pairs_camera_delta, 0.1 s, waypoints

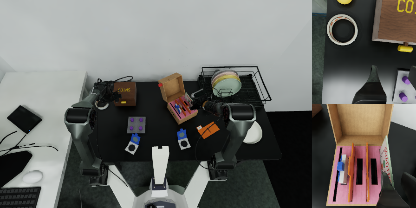R 237 -16 1100, -34 -17 92, 88 -41 25, 21. L -271 -18 1086, 0 29 96, 99 -10 3, 51. Camera 1078, -1 -51 -86

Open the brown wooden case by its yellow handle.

R: position x=+5 y=+5 z=+2 rotation rx=-0.6 ry=+1.3 rz=+0.1 grip=+1 | L: position x=+30 y=-3 z=+30 rotation rx=+0.5 ry=+0.4 rz=+3.0 grip=-1
